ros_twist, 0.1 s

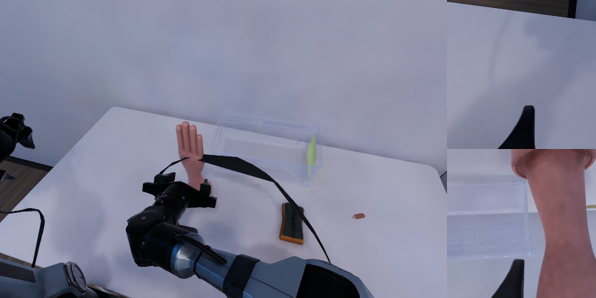R 295 179 124, 85 9 -52, -7 100 6, 76. L 202 566 178, 21 27 -94, 96 12 25, 77. Camera 2 5 603, 65 19 -74, 28 -96 0

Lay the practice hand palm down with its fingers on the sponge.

right_twist: {linear: {x: 0.001, y: 0.006, z: -0.012}, angular: {x: -0.07, y: -0.02, z: 0.02}}
right_gripper: {position: 0.077}
left_twist: {linear: {x: 0.000, y: 0.000, z: 0.000}, angular: {x: 0.00, y: 0.00, z: 0.00}}
left_gripper: {position: 0.078}
